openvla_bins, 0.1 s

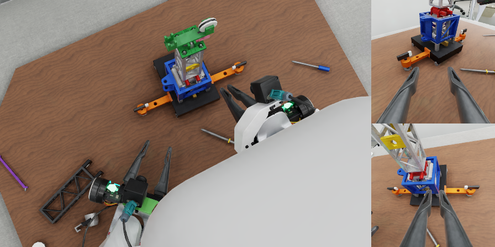R 70 -52 697, -51 -64 57, 86 -42 29, 11. L -47 47 739, 30 -91 28, 95 29 -8, 36. Camera 817, 0 -17 -99

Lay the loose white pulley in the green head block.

131 128 127 129 129 125 67 124 132 128 125 126 125 228
